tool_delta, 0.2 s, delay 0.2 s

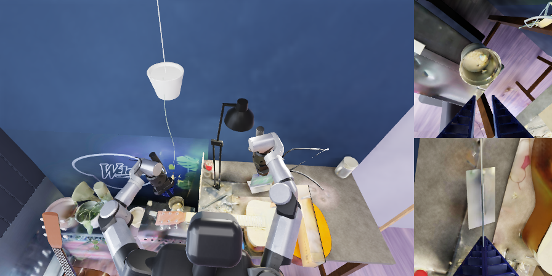R 311 971 633, 20 98 7, 22 3 -97, 2. L -188 1137 596, 27 96 1, 81 -23 54, 24. Camera 1157, 2 73 68, 100 -3 0

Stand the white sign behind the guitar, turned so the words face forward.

R497505502495503528498 L500500500500500500499
